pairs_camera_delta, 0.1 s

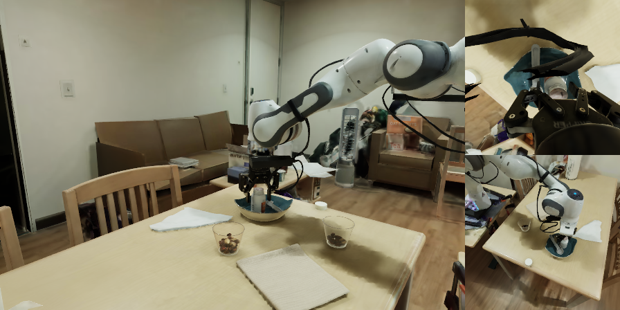R 91 159 1104, -1 97 24, -97 5 -25, 74. Camera 459, 1 -97 -23

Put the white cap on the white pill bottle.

position x=+2 y=-3 z=-3 rotation rx=-0.1 ry=+0.0 rz=-0.2 grip=+1
